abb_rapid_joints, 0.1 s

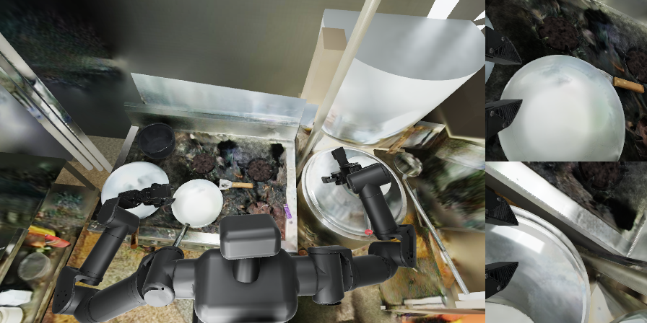R joints -20 -62 -1 -114 -43 89 25, 477 -425 175, 44 12 -89, 40 -91 8, 47. L joints 29 60 26 -131 -2 24 -61, 391 326 158, 43 -40 -81, -90 -20 -38, 47. Camera -87 27 1232, 52 -3 -85, -1 -100 3
T_ROB_R: MoveAbsJ [-20.1,-62.2,-0.6,-114.4,-42.8,89.1,24.7], vmax, fine, tool0;
T_ROB_R: g_MoveTo 47.3;
T_ROB_L: MoveAbsJ [29.3,60.0,25.9,-130.5,-1.6,23.9,-61.0], vmax, fine, tool0;
T_ROB_L: g_MoveTo 47.1;

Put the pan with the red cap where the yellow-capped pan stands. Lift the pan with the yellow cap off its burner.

T_ROB_R: MoveAbsJ [-28.9,-66.7,9.8,-110.2,-46.9,89.4,22.7], vmax, fine, tool0;
T_ROB_R: g_MoveTo 46.4;
T_ROB_L: MoveAbsJ [32.1,62.5,27.3,-129.2,-4.7,15.8,-63.5], vmax, fine, tool0;
T_ROB_L: g_MoveTo 45.9;
